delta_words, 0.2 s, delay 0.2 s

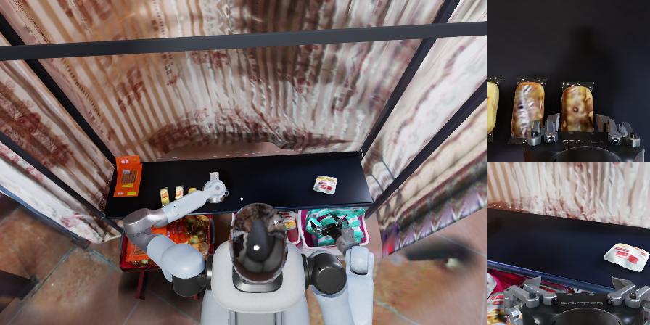R 331 1240 449, -27 58 77, 95 2 31, 103. L -165 1407 643, -3 94 34, 100 0 7, 56. Camera 1424, -2 86 52, 100 2 0

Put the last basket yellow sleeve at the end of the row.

L left 2 up 50 near 18 tipaway 0 open 1
